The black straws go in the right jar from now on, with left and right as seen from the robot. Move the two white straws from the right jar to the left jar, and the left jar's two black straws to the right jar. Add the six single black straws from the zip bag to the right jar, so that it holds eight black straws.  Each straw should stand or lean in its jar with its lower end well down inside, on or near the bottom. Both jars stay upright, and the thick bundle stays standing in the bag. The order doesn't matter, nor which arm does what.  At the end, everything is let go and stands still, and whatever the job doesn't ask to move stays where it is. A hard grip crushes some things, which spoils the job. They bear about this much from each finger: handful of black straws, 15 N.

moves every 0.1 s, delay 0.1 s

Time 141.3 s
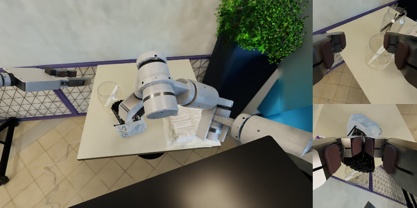C553 R471655351475593527433503426016e556610334 L402637399543559569584501446100e343612253 E481555

R515455508492500509500
R519453510490501511500
R526454516489501513500
R530457519488500513500
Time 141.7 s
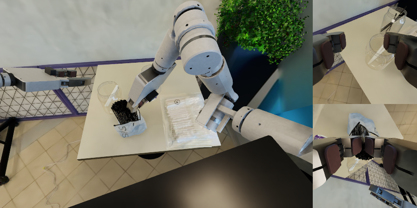C553 R478637354462591514435484426016e561606339 L402637399543559569584501446100e343612253 E481555

R538463520492501511500
R544467519496502510500
R543474522502502507500
R541479525506503504500
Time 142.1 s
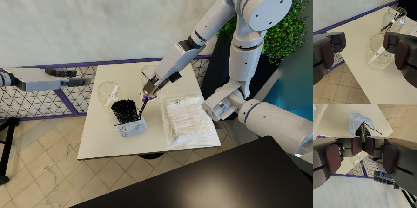C553 R494622361448585507438468429016e573606345 L402637399543559569584501446100e343612253 E481555

R532485533509503502500
R523489542512503501500
R512495553512504500500
R503499562512504500500
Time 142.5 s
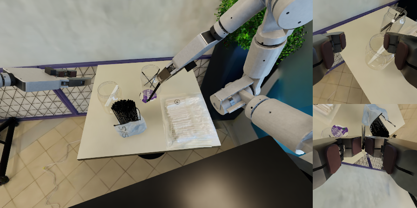C553 R506617374446582519436475427016e582605349 L402637399543559569584501446100e343612253 E481555

R501502564511503500500e514508497
R500503563511503500500e510509496
R498502561511504500500
R499503559511503500500
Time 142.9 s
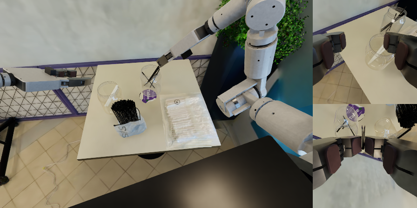C553 R505615404447576538433489427016e589608348 L402637399543559569584501446100e343612253 E481555

R500503550509502500500
R501503542507503500500
R500502528504502500500e497504497
R500502515502501499500e493503497
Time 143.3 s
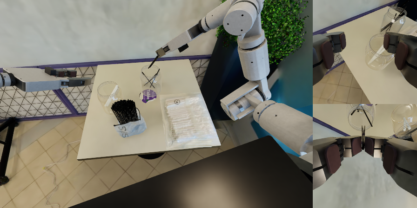C553 R505616424448570549430498429016e594610347 L402637399543559569584501446100e343612253 E481555

R498500506
hold
hold
hold
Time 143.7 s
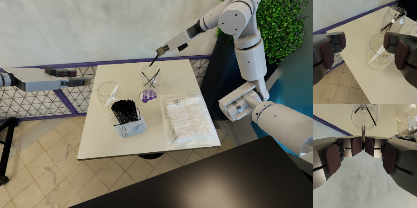C553 R505617427449570550429499429016e592611346 L402637399543559569584501446100e343612253 E481555

hold
R499506502
R497511504499501499500
R493523508497503496500
R489531512497504495500
R485543516495504494500
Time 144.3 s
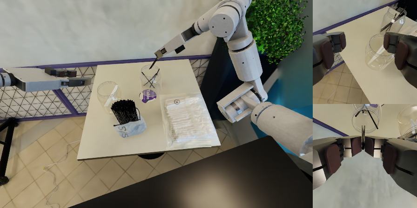C553 R503624430453573550428501431016e590611345 L402637399543559569584501446100e343612253 E481555

R483552519494505493500
R483550518495506492500e471496497
R483546516495505493500e469493497
R483539514495504494500
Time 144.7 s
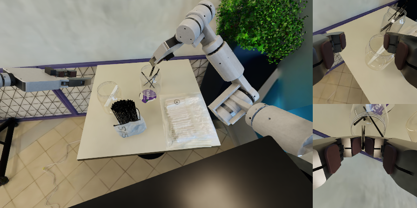C553 R497644437465581547423503437016e581610345 L402637399543559569584501446100e343612253 E481555

R487535514495505494500
R489526511497504495500
R491520509498503496500
R494512506498502498500
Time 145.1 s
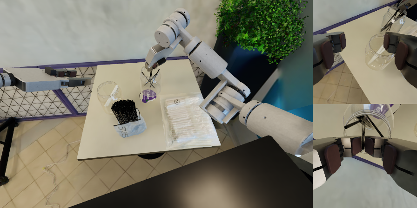C553 R492658443474586544419506441017e571605345 L402637399543559569584501446100e343612253 E481555

R497507503
R499503502
hold
hold
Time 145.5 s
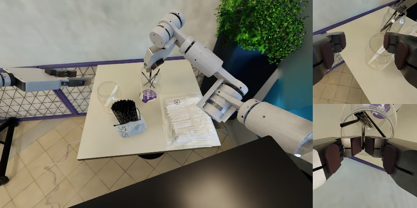C553 R491660445476587544418506442017e569603345 L402637399543559569584501446100e343612253 E481555

hold
R500497499500500499529
R500496499500500499529
R501486497500500500514
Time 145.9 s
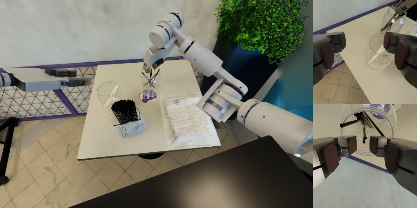C553 R491660444476587544419507442040e569603345 L402637399543559569584501446100e343612253 E481555

R503478495501500501500
R503464494505500504521
R505457492507499505519
R505459492508499506528
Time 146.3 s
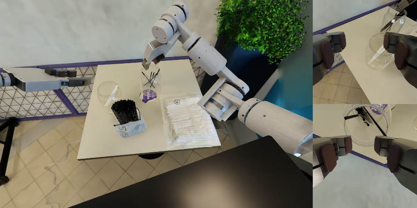C553 R491648442473584547419507442065e571603346 L402637399543559569584501446100e343612253 E481555

R505463493509500507521
R504476494507500505519
R502486497505499504511
R501494498502499502500
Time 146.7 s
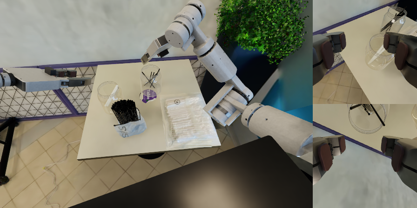C553 R492634439466576556419506442098e576609344 L402637399543559569584501446100e343612253 E481555

hold
hold
hold
hold
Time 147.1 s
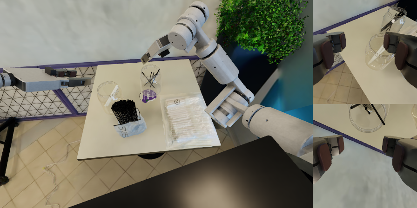C553 R493634439465575557419506442101e577610343 L402637399543559569584501446100e343612253 E481555

hold
hold
hold
hold
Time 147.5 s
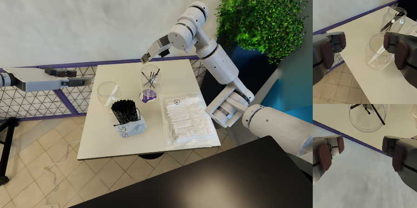C553 R493634439465575557419506442101e577610343 L402637399543559569584501446100e343612253 E481555

hold
hold
hold
hold
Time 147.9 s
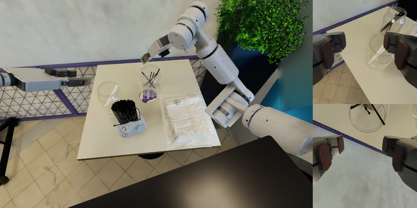C553 R493634439465575557419506442101e577610343 L402637399543559569584501446100e343612253 E481555

hold
hold
hold
hold
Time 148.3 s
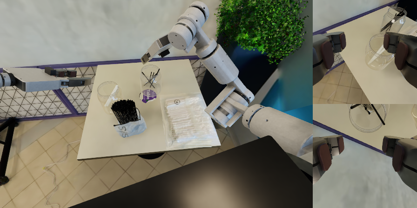C553 R493634439465575557419506442101e577610343 L402637399543559569584501446100e343612253 E481555

done
